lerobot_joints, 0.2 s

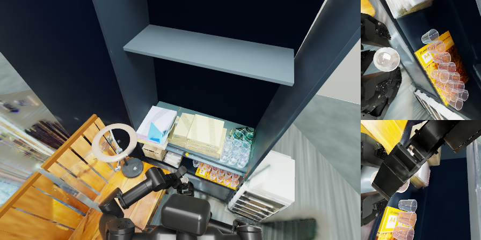R joints -18 -22 76 -85 -37 -14 -58, 427 -9 100, 94 8 -34, 9 -100 0, 45. L joints -36 32 -56 -108 49 62 6, 429 -7 136, 35 -47 -81, -81 -59 0, 50. Camera -48 33 1397, 63 0 -78, 2 -100 2
{"right_j1.pos": -17.6, "right_j2.pos": -22.2, "right_j3.pos": 76.1, "right_j4.pos": -84.6, "right_j5.pos": -37.3, "right_j6.pos": -13.9, "right_j7.pos": -58.1, "right_grip.pos": 54, "left_j1.pos": -36.4, "left_j2.pos": 31.9, "left_j3.pos": -55.8, "left_j4.pos": -107.7, "left_j5.pos": 48.6, "left_j6.pos": 62.0, "left_j7.pos": 6.0, "left_grip.pos": 61}

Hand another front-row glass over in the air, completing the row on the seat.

{"right_j1.pos": -17.6, "right_j2.pos": -22.2, "right_j3.pos": 76.1, "right_j4.pos": -84.6, "right_j5.pos": -37.3, "right_j6.pos": -13.9, "right_j7.pos": -58.1, "right_grip.pos": 44, "left_j1.pos": -36.4, "left_j2.pos": 31.9, "left_j3.pos": -55.8, "left_j4.pos": -107.7, "left_j5.pos": 48.6, "left_j6.pos": 62.0, "left_j7.pos": 6.0, "left_grip.pos": 51}
